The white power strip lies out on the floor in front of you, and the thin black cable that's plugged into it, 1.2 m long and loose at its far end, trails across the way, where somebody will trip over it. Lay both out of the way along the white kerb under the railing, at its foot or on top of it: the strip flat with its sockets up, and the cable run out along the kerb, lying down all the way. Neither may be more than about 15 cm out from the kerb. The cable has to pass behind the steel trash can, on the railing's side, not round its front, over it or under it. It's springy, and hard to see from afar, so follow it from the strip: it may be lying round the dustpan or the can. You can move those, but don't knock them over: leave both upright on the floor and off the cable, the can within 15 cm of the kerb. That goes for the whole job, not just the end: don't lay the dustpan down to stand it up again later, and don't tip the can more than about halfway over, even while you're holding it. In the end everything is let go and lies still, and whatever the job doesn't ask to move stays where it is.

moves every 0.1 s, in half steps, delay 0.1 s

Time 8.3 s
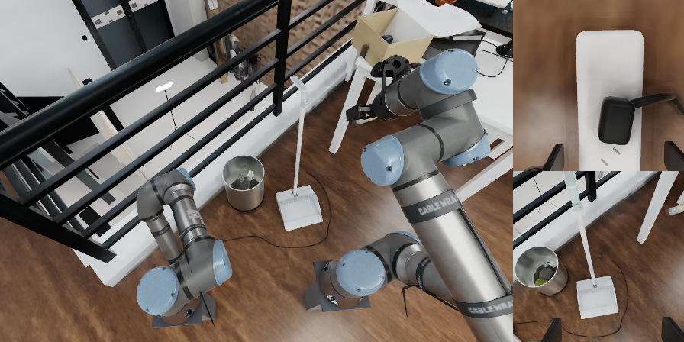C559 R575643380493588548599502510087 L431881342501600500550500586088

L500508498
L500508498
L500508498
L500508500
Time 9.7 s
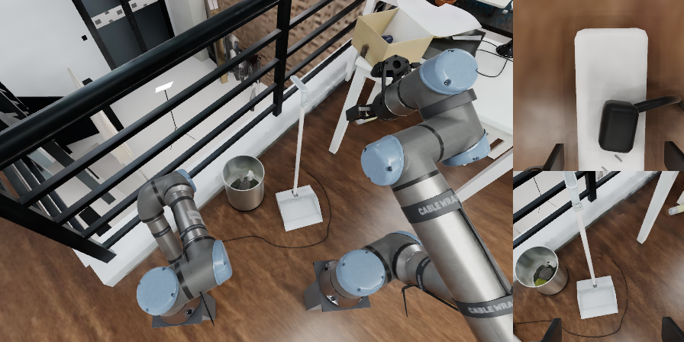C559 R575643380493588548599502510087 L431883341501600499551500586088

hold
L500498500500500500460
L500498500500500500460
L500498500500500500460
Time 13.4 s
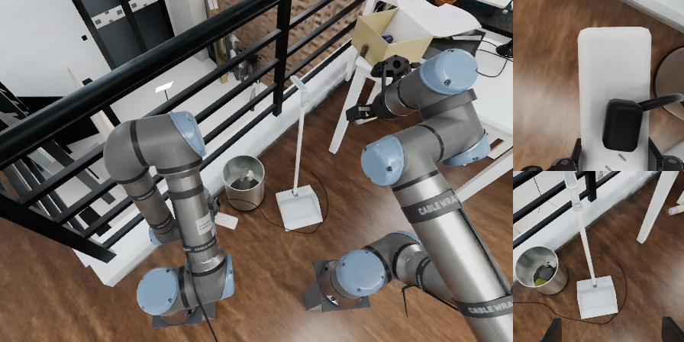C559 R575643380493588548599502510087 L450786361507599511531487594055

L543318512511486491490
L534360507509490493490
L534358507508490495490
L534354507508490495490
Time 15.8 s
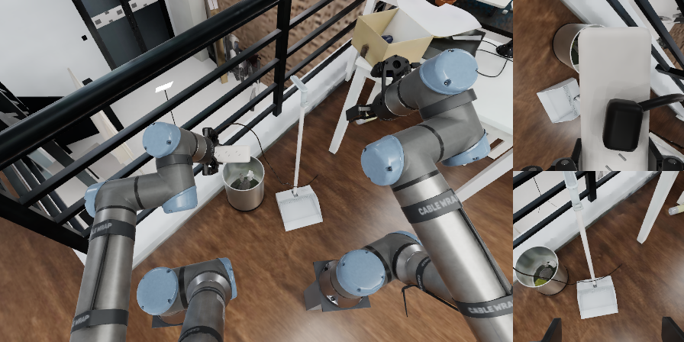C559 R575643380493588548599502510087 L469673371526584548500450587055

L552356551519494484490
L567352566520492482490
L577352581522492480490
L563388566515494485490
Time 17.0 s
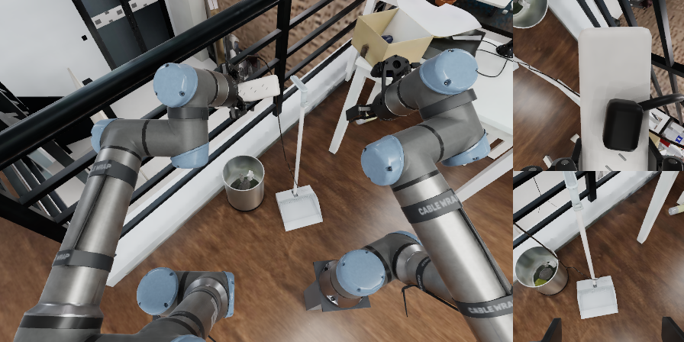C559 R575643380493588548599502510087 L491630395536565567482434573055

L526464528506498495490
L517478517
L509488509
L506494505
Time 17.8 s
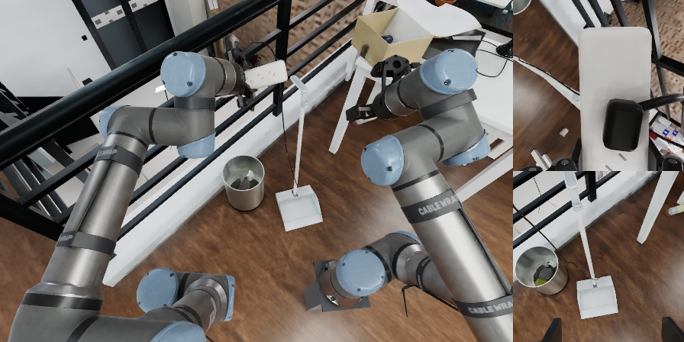C559 R575643380493588548599502510087 L495624400537561570479432570055

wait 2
L497492512
L490472541498496498490
L478446586496492496490
L464420635497488494490
L448400678495484492490
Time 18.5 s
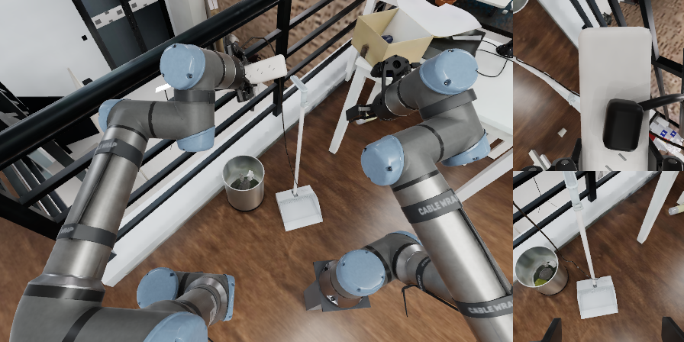C559 R575643380493588548599502510087 L495621404536561570478432570055

L436392707495482492490
L425394718495480492490
L421408712495482492490
L426426688497484492490
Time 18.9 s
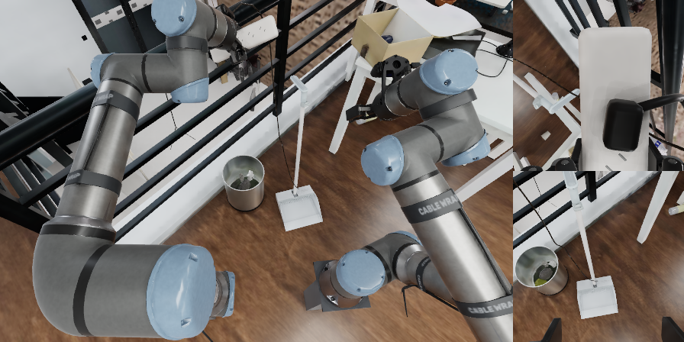C559 R575643380493588548599502510087 L488609427534561571471435570055

L439448645497486494490
L458468597498492496490
L473484556498494498490
L485492529
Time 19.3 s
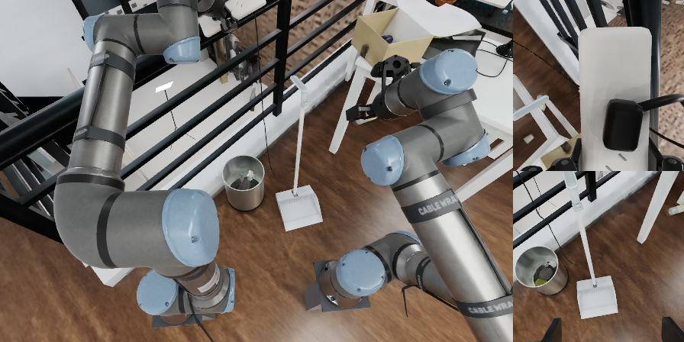C559 R575643380493588548599502510087 L481601446531561573465436569055

L493498513
L495500506
L496500504
hold
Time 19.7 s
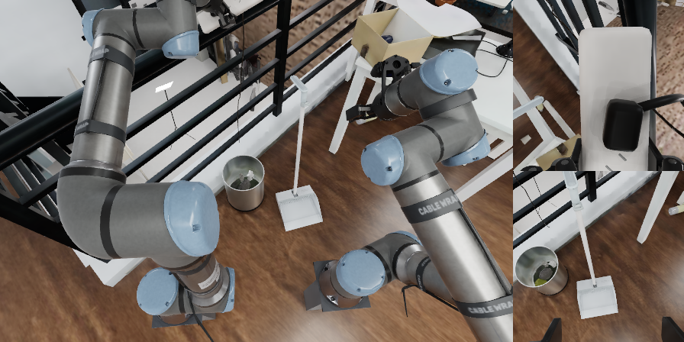C559 R575643380493588548599502510087 L480601449531562573464437569055

hold
hold
L507502511
L530508543500502500490
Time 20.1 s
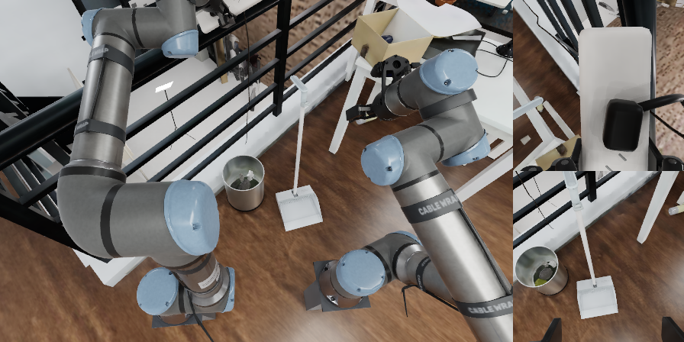C559 R575643380493588548599502510087 L479601449530562573464437569055

L565518588500504500490
L607534634500508500490
L650556672500510500490
L686582691500512500490
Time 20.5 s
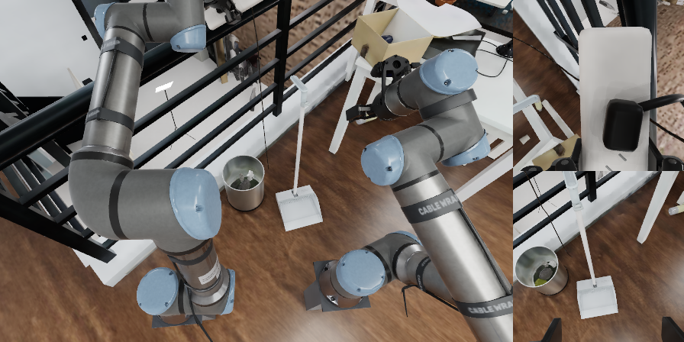C559 R575643380493588548599502510087 L485603458531562572465437569055

L656572650500510500490
L672590643502510500490
L676602626502510500490
L673606611502508500490
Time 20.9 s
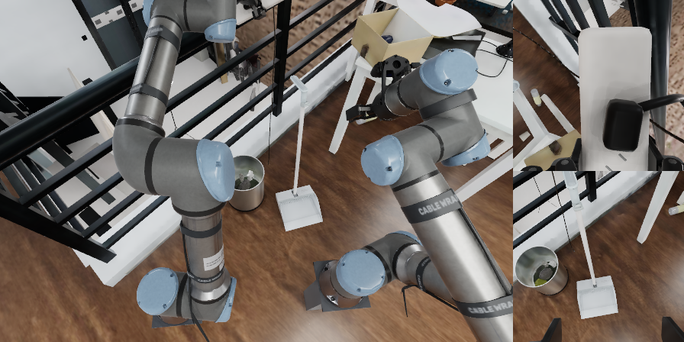C559 R575643380493588548599502510087 L505612478534562571468437571055

L647592587500506498490
L605566557
L566540532
L537522515
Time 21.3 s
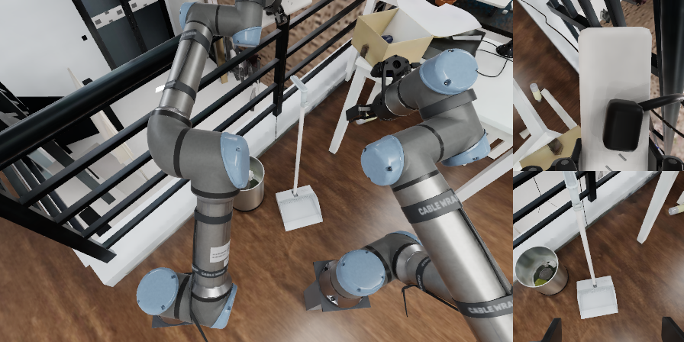C559 R575643380493588548599502510087 L522623490536562570469437571055

L520510506
L512506501
L508502499
L506502499
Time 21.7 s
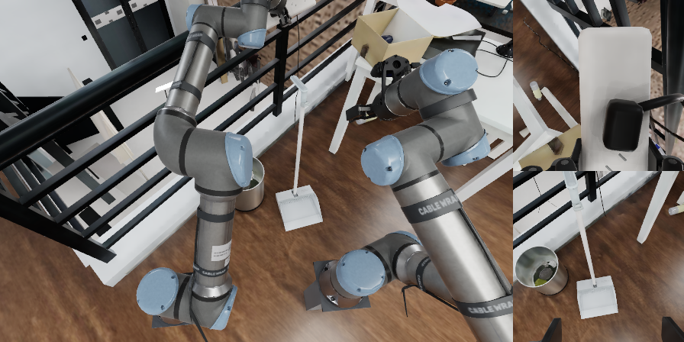C559 R575643380493588548599502510087 L525624491537562570469437572055

hold
hold
hold
hold
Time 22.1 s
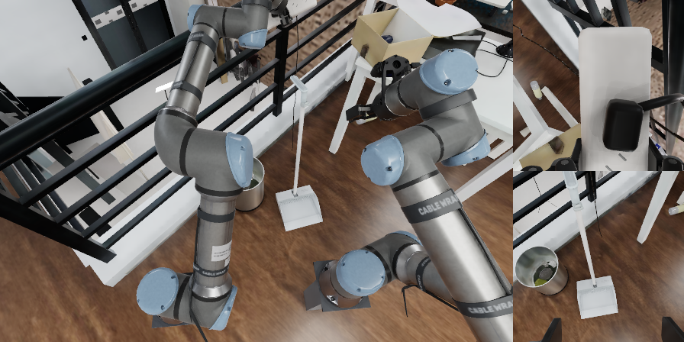C559 R575643380493588548599502510087 L526625491537561570469437572055

hold
hold
hold
hold
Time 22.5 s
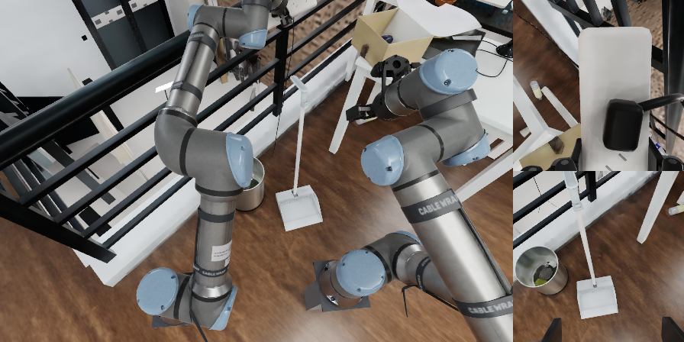C559 R575643380493588548599502510087 L526625491537561570469437572055

hold
hold
hold
hold
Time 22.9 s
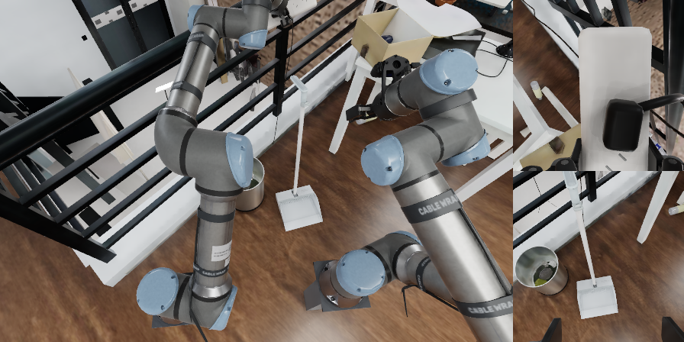C559 R575643380493588548599502510087 L526625491537562570469437572055

hold
hold
hold
hold
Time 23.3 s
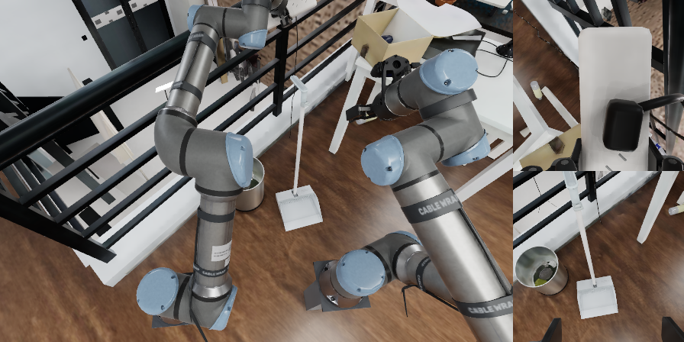C559 R575643380493588548599502510087 L526625491537562570469437572055

hold
hold
hold
hold
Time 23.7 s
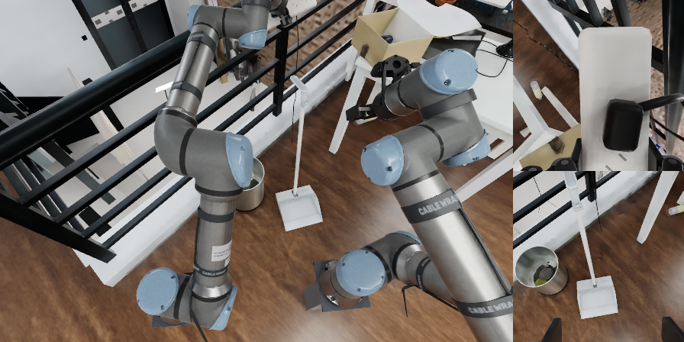C559 R575643380493588548599502510087 L526625491537562570469437572055

hold
hold
hold
hold
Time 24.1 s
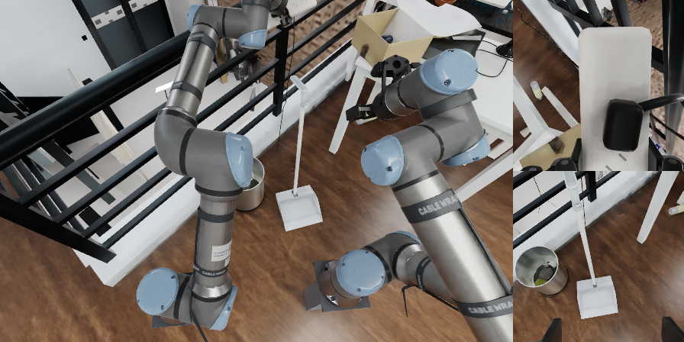C559 R575643380493588548599502510087 L526625491537562570469437572055

hold
hold
hold
hold
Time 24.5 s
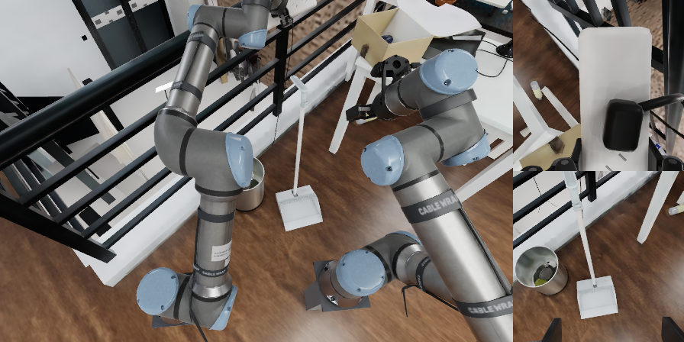C559 R575643380493588548599502510087 L526625491537562570469437572055

hold
hold
hold
hold
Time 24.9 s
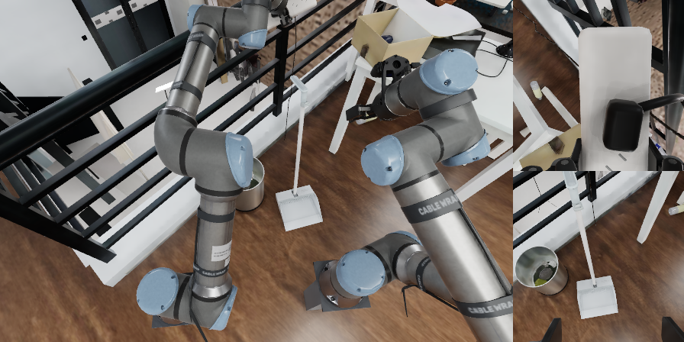C559 R575643380493588548599502510087 L526625491537562570469437572055

hold
hold
hold
hold
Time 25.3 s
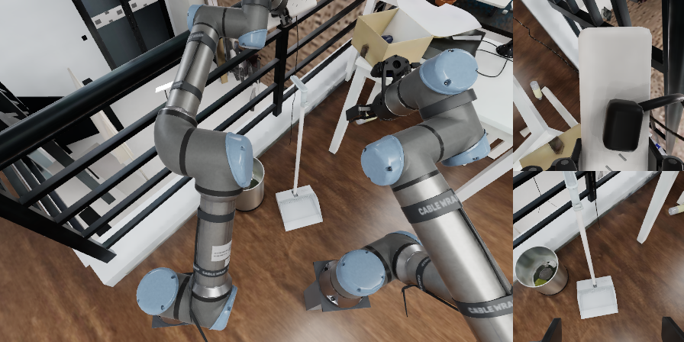C559 R575643380493588548599502510087 L526625491537562570469437572055

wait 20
L496504502
L484516503
L465536505498498502490
L441560507494496503490
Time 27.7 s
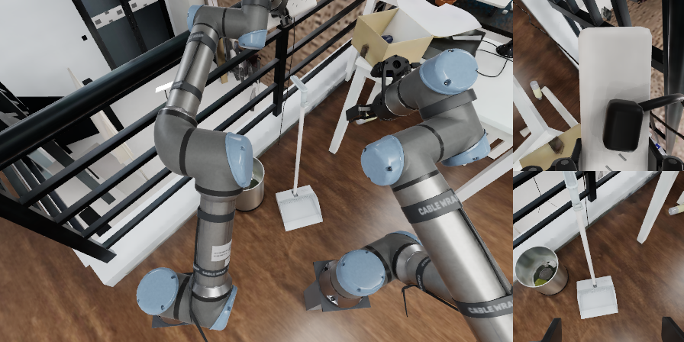C559 R575643380493588548599502510087 L525625491537562570469437572055

L417582507492494505490
L395608503488492505490
L372634495486490505490
L353656483484488505490
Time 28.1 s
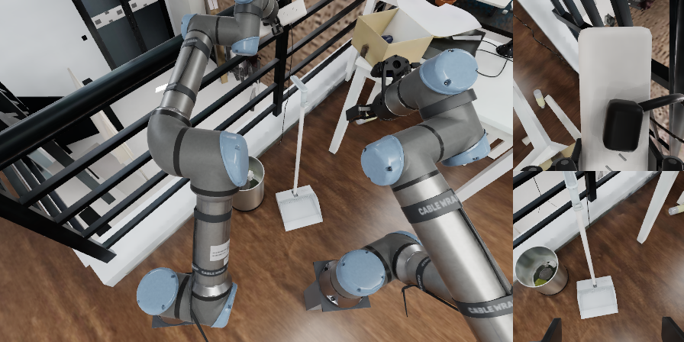C559 R575643380493588548599502510087 L517635492534564568469439573055

L338676466482486504490
L326692445480486504490
L364650450486488503490
L359660432484488503490
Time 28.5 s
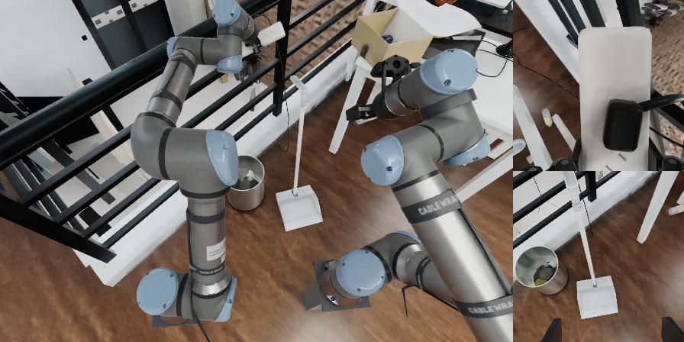C559 R575643380493588548599502510087 L498655489530570565466444576055

L355668409484488503490
L344688382480486500490
L376652399484490501490
L374660379482488500490
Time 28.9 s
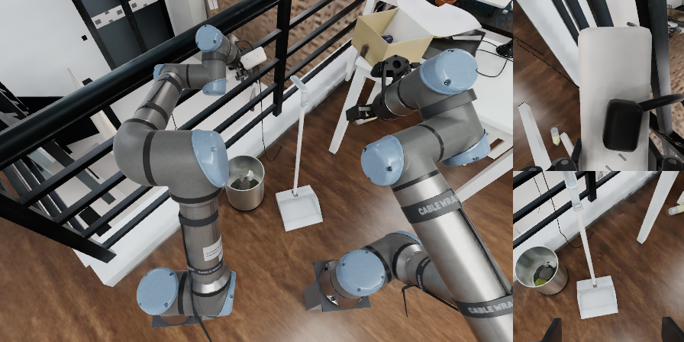C559 R575643380493588548599502510087 L481675480526575561462449578055

L378664357482488500490
L374678329480486498490
L402640359484488499490
L409642342484488499490
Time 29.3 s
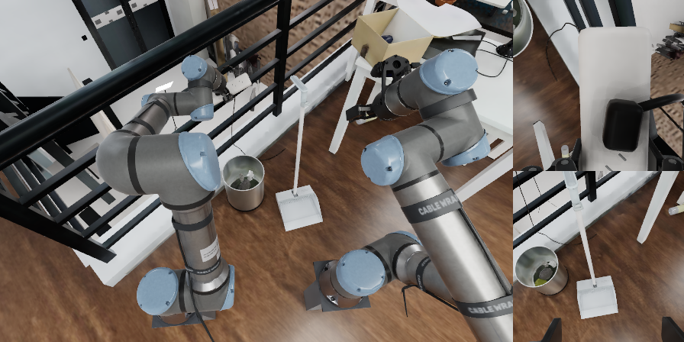C559 R575643380493588548599502510087 L466695464523579557458455579055

L418638330484488499490
L422642313484488497490
L429640301484488497490
L441628302484488497490
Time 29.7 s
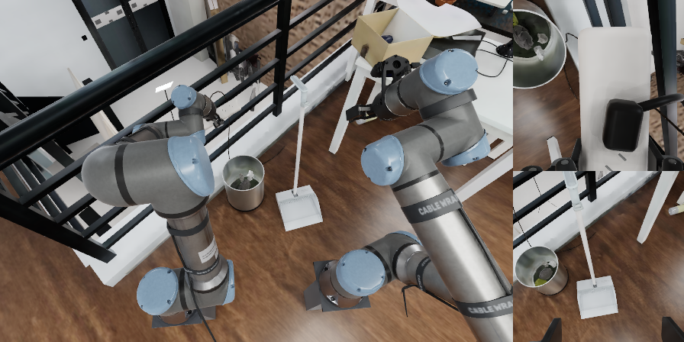C559 R575643380493588548599502510087 L455712444521583552454461580055

L456612316486490497490
L468594337486492497490
L477574368490494497490
L486552402492494497490
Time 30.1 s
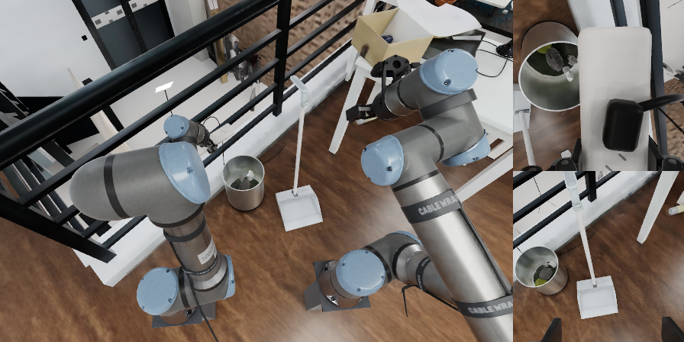C559 R575643380493588548599502510087 L449726422520585548450466580055

L491534437496496498490
L495518463
L498510480
L499504490
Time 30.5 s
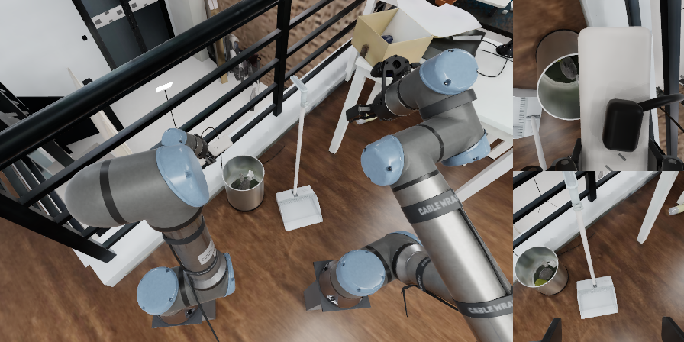C559 R575643380493588548599502510087 L448731413520586547448469580055

L501502494
hold
L488514497498500502490
L455550490495502506490
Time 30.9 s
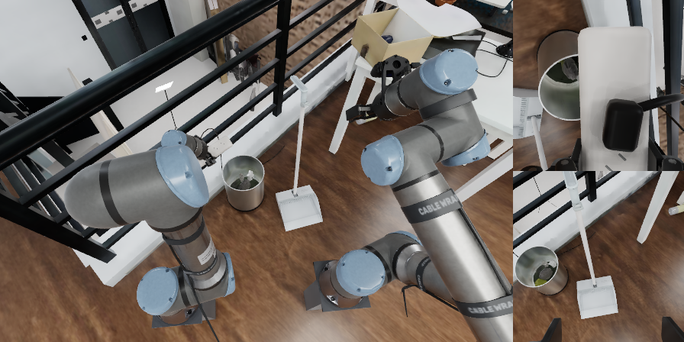C559 R575643380493588548599502510087 L448731412520586547448469580055

L408602478491502513490
L353664453484504521490
L312718420478506524490
L344684426482506521490
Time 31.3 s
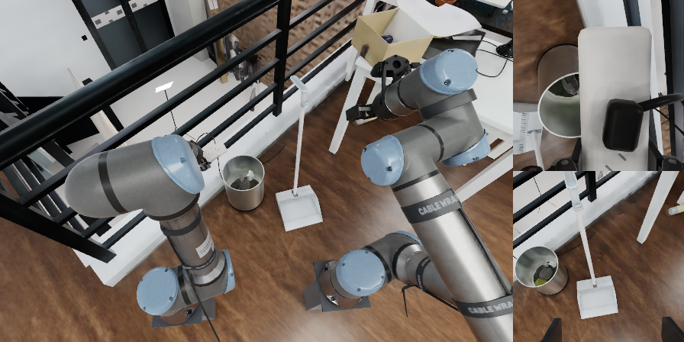C559 R575643380493588548599502510087 L438741410516588544450469581055

L331706391478508520490
L379652411483506515490
L369676372479510516490
L368694336473512516490
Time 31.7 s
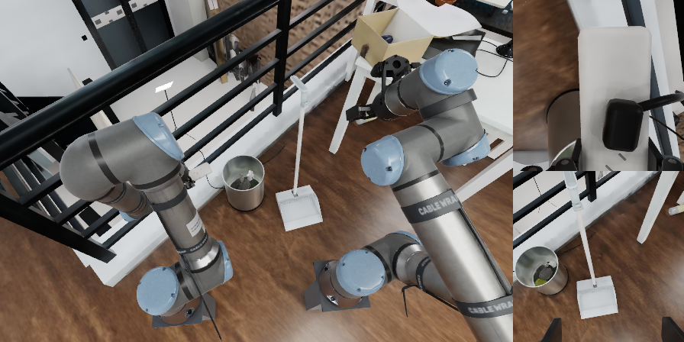C559 R575643380493588548599502510087 L418764399509593536455471585055

L396658359477510512490
L402666331473512510490
L421656319473514506490
L438648310474514504490
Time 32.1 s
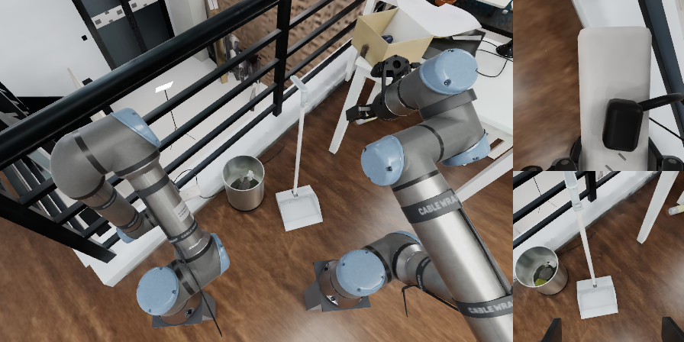C559 R575643380493588548599502510087 L404785382505596527461478589055

L457628320476514502490
L476596357480512500490
L488562403486508499490
L495536441492504499490
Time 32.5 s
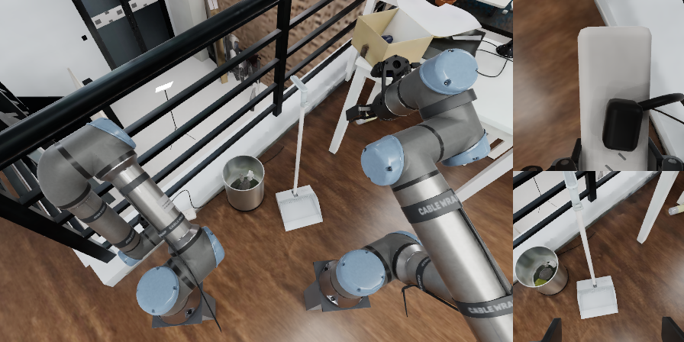C559 R575643380493588548599502510087 L398800361505598517466486593055

L499520470
L501510484
L501506492
L502504496
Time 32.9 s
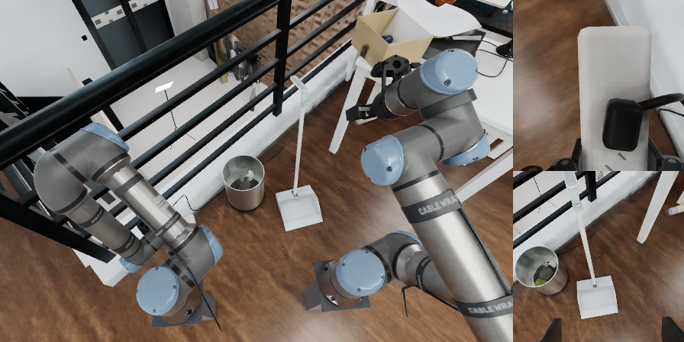C559 R575643380493588548599502510087 L397803356505599514467488594055

L502504498
L500502498
hold
hold
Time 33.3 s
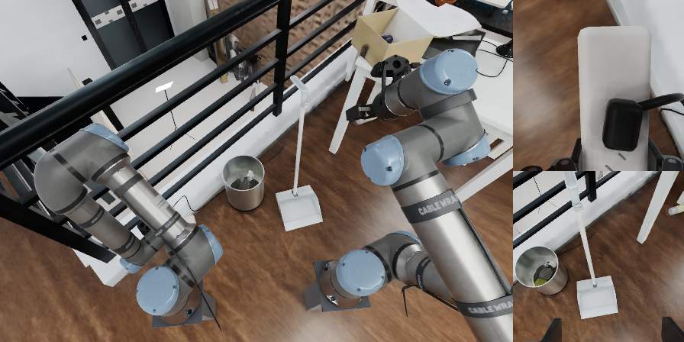C559 R575643380493588548599502510087 L397804355505599514467489594055

hold
L488508501
L456536494498496502490
L411578484496490502490
L363628462492482503490
L323678435490474503490
L353652439492478503490
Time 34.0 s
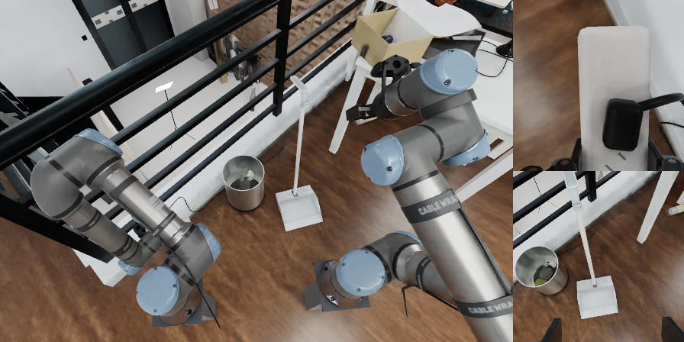C559 R575643380493588548599502510087 L388812354504599512464490593055

L343684410490476503490
L350708381488474503490
L382670398490478503490
L390692374490476501490
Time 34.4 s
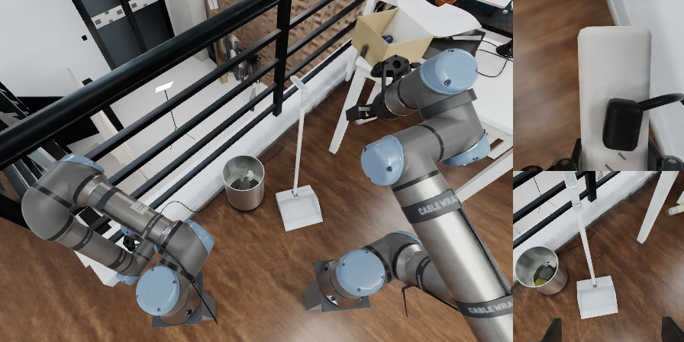C559 R575643380493588548599502510087 L369834344502600508454493589055

L410700360490474501490
L434660386492480499490
L448662379492480499490
L467646389492482499490
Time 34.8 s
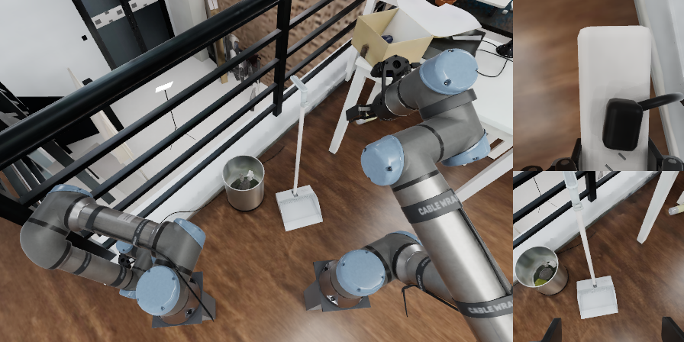C559 R575643380493588548599502510087 L357856329501600504446497584055

L478620408494486499490
L488584435494490499490
L493552459496494500490
L496528480
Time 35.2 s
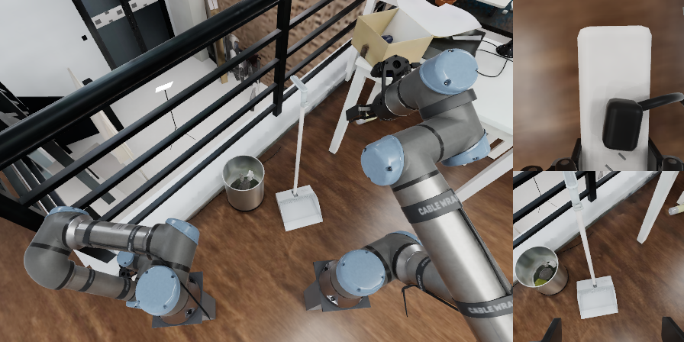C559 R575643380493588548599502510087 L354871317501600501441500581055

L499514490
L498506496
hold
hold
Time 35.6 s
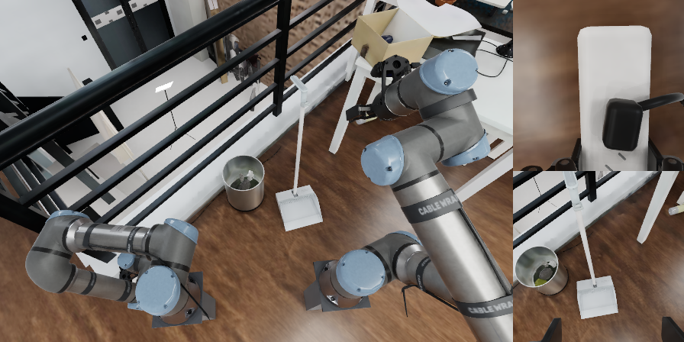C559 R575643380493588548599502510087 L354873316501600501440500580055

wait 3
L494506499500496500490
L488512499
L482518498500492500490
L480520498500492500490
L480520498500490500490
